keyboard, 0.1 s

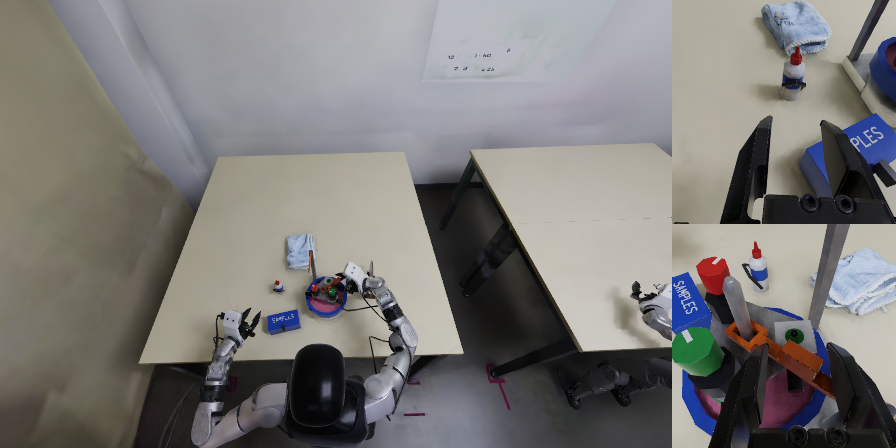R -12 922 451, -85 39 34, 36 -3 93, 41. L -305 940 342, 29 36 89, 95 -1 -31, 35. Camera 1072, -1 79 62, 100 2 0

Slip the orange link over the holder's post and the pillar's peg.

R> d1 r1
